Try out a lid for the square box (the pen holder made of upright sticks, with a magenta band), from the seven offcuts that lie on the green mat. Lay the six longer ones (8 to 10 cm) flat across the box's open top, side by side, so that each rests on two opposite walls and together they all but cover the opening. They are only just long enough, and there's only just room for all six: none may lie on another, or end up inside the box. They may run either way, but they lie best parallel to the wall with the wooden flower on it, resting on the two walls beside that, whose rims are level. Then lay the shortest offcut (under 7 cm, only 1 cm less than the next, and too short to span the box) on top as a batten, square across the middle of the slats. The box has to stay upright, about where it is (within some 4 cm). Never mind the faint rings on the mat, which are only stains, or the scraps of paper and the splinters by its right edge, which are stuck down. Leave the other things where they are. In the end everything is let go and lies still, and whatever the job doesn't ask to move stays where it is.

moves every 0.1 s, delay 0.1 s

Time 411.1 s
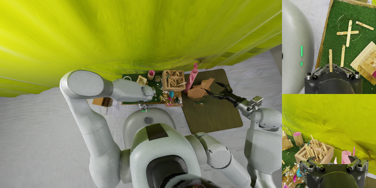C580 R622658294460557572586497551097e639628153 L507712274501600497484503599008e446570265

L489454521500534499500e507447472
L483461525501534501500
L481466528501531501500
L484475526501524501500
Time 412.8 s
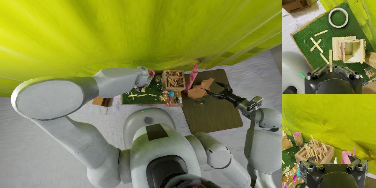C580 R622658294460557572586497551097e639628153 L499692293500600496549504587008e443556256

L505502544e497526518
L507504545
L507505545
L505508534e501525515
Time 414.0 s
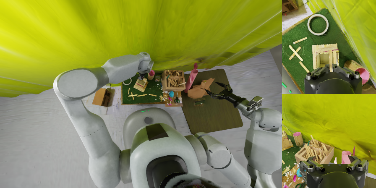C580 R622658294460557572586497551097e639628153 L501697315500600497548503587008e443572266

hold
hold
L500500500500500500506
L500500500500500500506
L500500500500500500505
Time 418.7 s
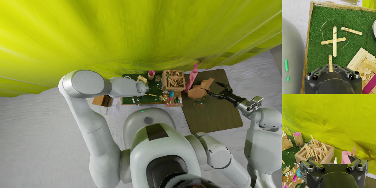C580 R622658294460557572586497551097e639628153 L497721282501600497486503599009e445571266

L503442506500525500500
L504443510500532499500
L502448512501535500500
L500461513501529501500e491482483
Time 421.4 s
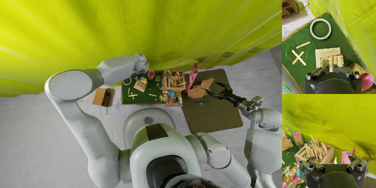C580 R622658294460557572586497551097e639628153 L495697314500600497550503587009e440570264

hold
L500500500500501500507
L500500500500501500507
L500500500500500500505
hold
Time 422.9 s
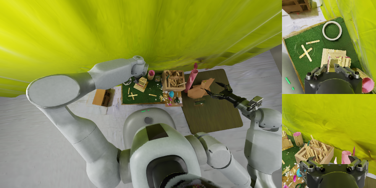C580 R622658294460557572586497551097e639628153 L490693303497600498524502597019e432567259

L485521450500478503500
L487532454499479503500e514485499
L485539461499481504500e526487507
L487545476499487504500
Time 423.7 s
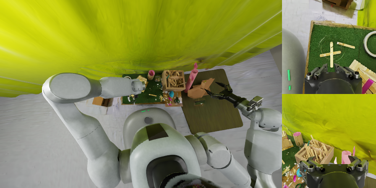C580 R622658294460557572586497551097e639628153 L486720283494600495485504599019e437572264

L496506501
hold
hold
L495506500
L491512499
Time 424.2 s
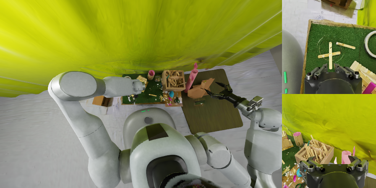C580 R622658294460557572586497551097e639628153 L485722283494600496485503599019e441573266

L491513498e509501504
L494510499500501501500e512499504
L497505501
L499504501
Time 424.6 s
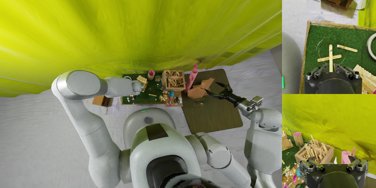C580 R622658294460557572586497551097e639628153 L483726283493600496486503599019e443574267

L499503500
L499502500
L499502500500500500488
L499503500500500500488
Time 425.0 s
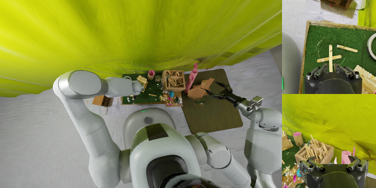C580 R622658294460557572586497551097e639628153 L483727282493600495486503599016e443574267

L499502500500500500492e505498501
Le505497500
L499488501
L500475502
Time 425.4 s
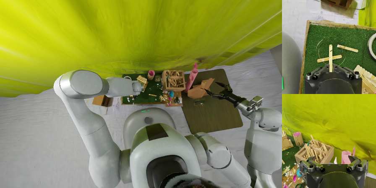C580 R622658294460557572586497551097e639628153 L483726283493600495486504599009e444571266

L506460503500509500500
L511454503500517500500
L517451506501523500500
L519453506500527500500
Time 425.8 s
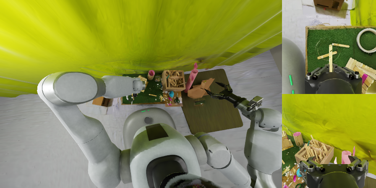C580 R622658294460557572586497551097e639628153 L486708285492600497506503600009e446559260

L523459507500528500500e505476483
L524464509501526500500e498486488
L525474509500520499500
L523480510500515499500
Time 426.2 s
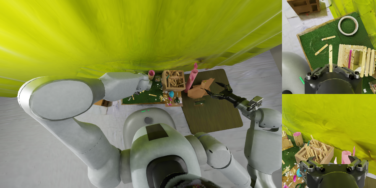C580 R622658294460557572586497551097e639628153 L494694288491600500541504591009e449551255

L513490506500508500500e496503501
L505496503e490506502
hold
hold
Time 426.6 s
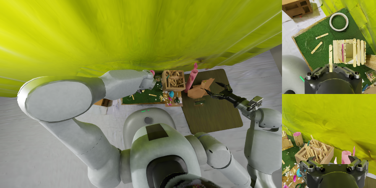C580 R622658294460557572586497551097e639628153 L498692289492600500547504588009e449551255

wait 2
L503500512
L505500525
L508503537e495523517
L507506542e493531520
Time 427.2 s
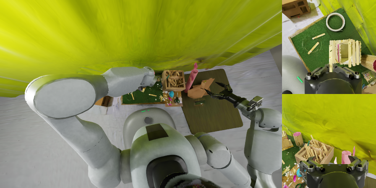C580 R622658294460557572586497551097e639628153 L499692297490600501548504587009e450555258

L509511532
L507513524
L503511510e492521510
L500508504e486520507
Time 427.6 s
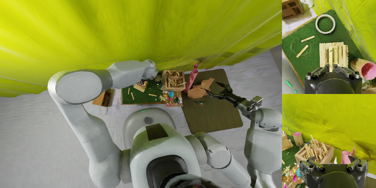C580 R622658294460557572586497551097e639628153 L501697307491600501548504588009e449564264

L503504500
L502501500
hold
hold
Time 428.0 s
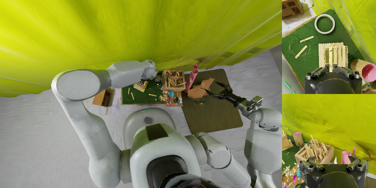C580 R622658294460557572586497551097e639628153 L501698307491600500547504588009e447568265

hold
L500499500501500500506
L500500500501500499506
L501500500500500499505
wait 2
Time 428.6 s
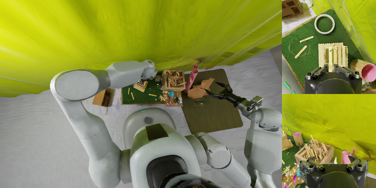C580 R622658294460557572586497551097e639628153 L501698307492600501547503588014e446568265

hold
hold
L500494499
L500488500
L491489493500500500522
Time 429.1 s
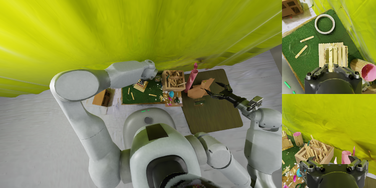C580 R622658294460557572586497551097e639628153 L501696307492600501547503588014e444567264

L482495484500500500522e474500491
L482500484500500501516e475505493
L491502487499500500505
L497506494
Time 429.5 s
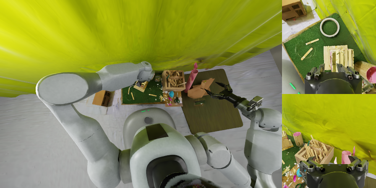C580 R622658294460557572586497551097e639628153 L496695302492600501547503588036e439567262

L498511498
L498509500
L498505502
L501501508
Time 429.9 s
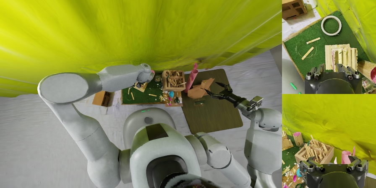C580 R622658294460557572586497551097e639628153 L496697301492600501547503588036e438569263

L503501511
L502500511e500509504
L502500511e498510504
L503500508
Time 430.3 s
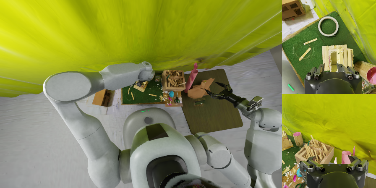C580 R622658294460557572586497551097e639628153 L497698305492600500548504588036e439570264

L502499507
L501500503
hold
hold
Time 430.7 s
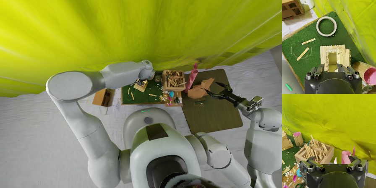C580 R622658294460557572586497551097e639628153 L498698306492600500547503588036e439571264

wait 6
L499493499
L499486498
L512483491499497497484
L525485482497493494484
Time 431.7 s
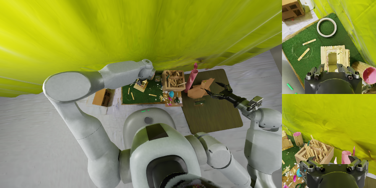C580 R622658294460557572586497551097e639628153 L499694305493600500546503589033e439571264

L536495474497491492488
L541505472497490491500
L543518466496491491500
L544523468497491491500
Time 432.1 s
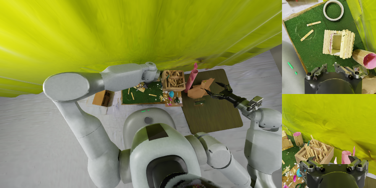C580 R622658294460557572586497551097e639628153 L515695295505600496533502594021e438576266

L539532470497492491500
L534538473497494492500e512527512
L523543479497495495500e518519511
L513544487499497499500
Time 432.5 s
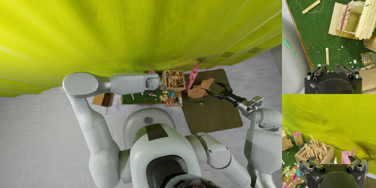C580 R622658294460557572586497551097e639628153 L531709285517598494524502597021e440589270

L504538493
L501531496
L499517501e509500503
L498507500e507493501
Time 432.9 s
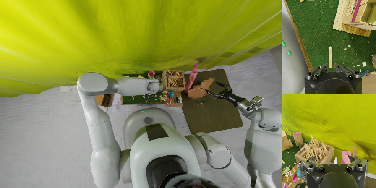C580 R622658294460557572586497551097e639628153 L532721282518598493522503597021e444595273

L498500503
L498500502
L498500501
hold
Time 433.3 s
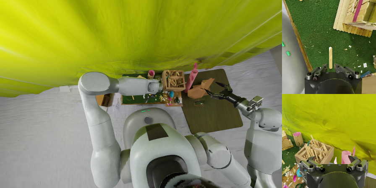C580 R622658294460557572586497551097e639628153 L532721283517598493522503597021e446595273

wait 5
L496506501
L492513501
L492514501
L496510501e504499501
L499506502e506496501
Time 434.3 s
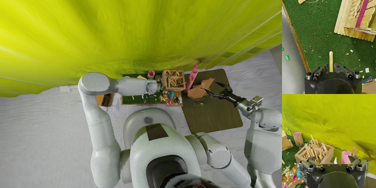C580 R622658294460557572586497551097e639628153 L530725283518598493522503597021e445595273

L499504501
L500502501
L501502500
L501502500500500500487
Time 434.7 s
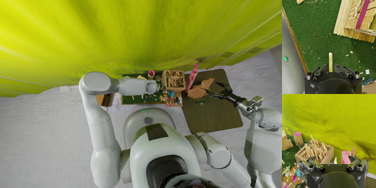C580 R622658294460557572586497551097e639628153 L529726284517598493522503597021e446595273

L501503499500500500487
L501502499500501500491
Le504496500
L501492499
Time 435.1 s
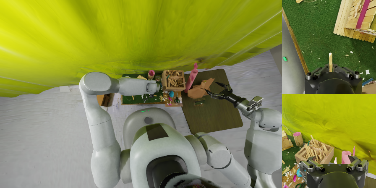C580 R622658294460557572586497551097e639628153 L529727284517598493523502597009e446594273

L500482500
L499471501
L498466501
L494464501500496499500
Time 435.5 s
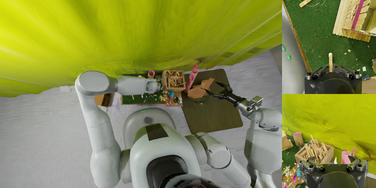C580 R622658294460557572586497551097e639628153 L528717284517598493523503597009e445587271

L491463502500492499500e488467487
L490468503500482500500e486473487
L489474504501474500500
L488480502500470500500
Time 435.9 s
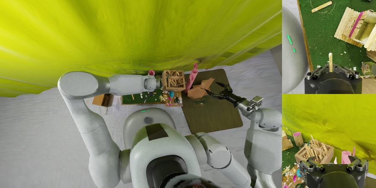C580 R622658294460557572586497551097e639628153 L524705286518598498496502600009e439577267

L489482501500468499500e493479489
L486484504501466501500e498475489
L483487504500465501500
L484489504500464500500
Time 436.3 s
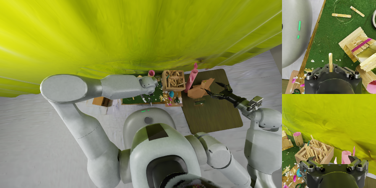C580 R622658294460557572586497551097e639628153 L519698287517598507448503585009e435571263

L483490505501462501500e503479491
L482491504500462501500e503484493
L482491504500462501500
L481493506500461501500
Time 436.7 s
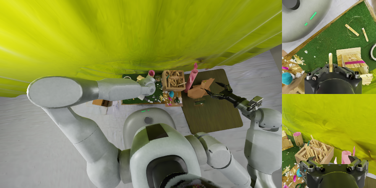C580 R622658294460557572586497551097e639628153 L512694290511598515410503543009e435567260

L482494506501462501500e490508500
L481495506501462501500e486515502
L484496503500463499500
L484495506500464499500
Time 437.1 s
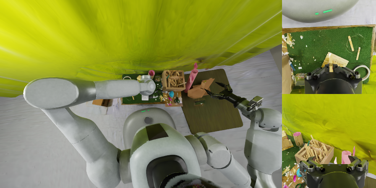C580 R622658294460557572586497551097e639628153 L504693292500598518401502488009e432569260

L483496507500465499500
L483497508500467500500e489514501
L482498507500469500500e488515501
L484498507500471499500
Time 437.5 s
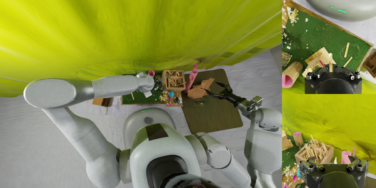C580 R622658294460557572586497551097e639628153 L496692294492598515418502443009e429572259

L483498508501473500500
L483499507501477500500
L483499506500480500500
L485499506500484500500
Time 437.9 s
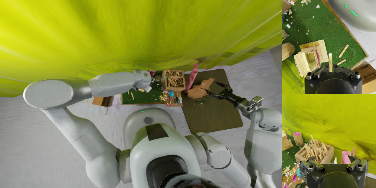C580 R622658294460557572586497551097e639628153 L488692297487598512442502419009e425575259

L487500506500487500500
L492500503500492500500e501493497
L497500501e503492498
L499499502
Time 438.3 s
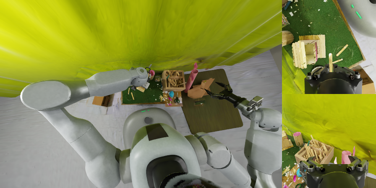C580 R622658294460557572586497551097e639628153 L485692298485598510452502412009e424575258

hold
hold
L510500510
L521500519
L530502526
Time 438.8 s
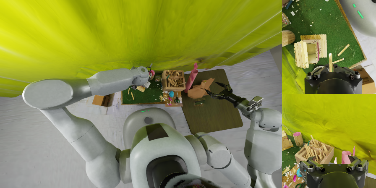C580 R622658294460557572586497551097e639628153 L489692301485598510452502412009e429575260

L534504529
L527509524
L520512518e523507512
L509510509e513504506
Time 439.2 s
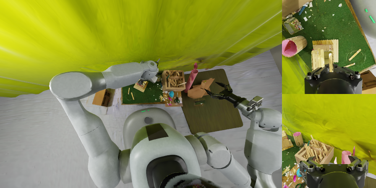C580 R622658294460557572586497551097e639628153 L499695310485598510452502412009e439578267

L502507504
L499504501
hold
hold
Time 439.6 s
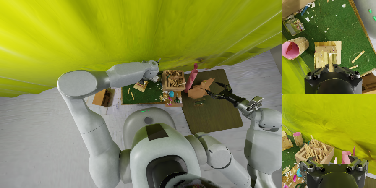C580 R622658294460557572586497551097e639628153 L500697311485598510452502412009e441579268

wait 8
L500500500500500500506
L500500500500500500506
L500500500500500500505
hold
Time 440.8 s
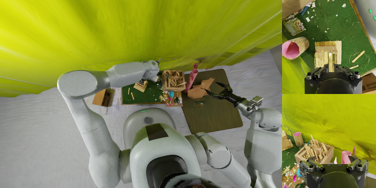C580 R622658294460557572586497551097e639628153 L500697311485598510452502412014e441579268

hold
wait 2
L500494500
L500489500
L493485492500508499505
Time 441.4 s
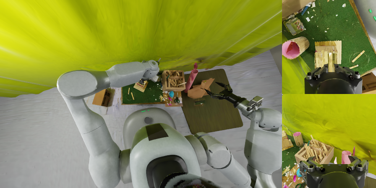C580 R622658294460557572586497551097e639628153 L500695311485598511452502412015e439577266

L487485483499516498505
L478494473498523498500
L474504466498526498500
L470516461497527498500
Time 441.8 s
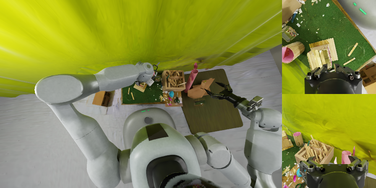C580 R622658294460557572586497551097e639628153 L492693303492599513428503430019e430573260

L470522460496527498500
L472532462496524499500
L475538466497522499500e473519489
L482544473497516499500e481527497
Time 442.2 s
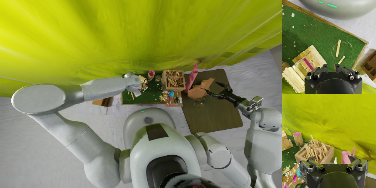C580 R622658294460557572586497551097e639628153 L482704290498599512408503461019e418576254

L488545479497509499500
L494538488498504500500
L495532494
L499517499
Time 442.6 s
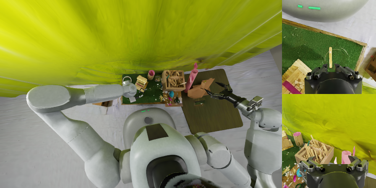C580 R622658294460557572586497551097e639628153 L479720285500600510405503469019e415584255

L499505499
hold
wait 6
L502506497
L503512493
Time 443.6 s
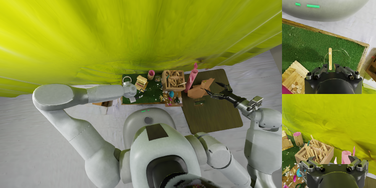C580 R622658294460557572586497551097e639628153 L479722285500600510405503468019e416586256

L503513492
L500511494
L500507497
L499505499
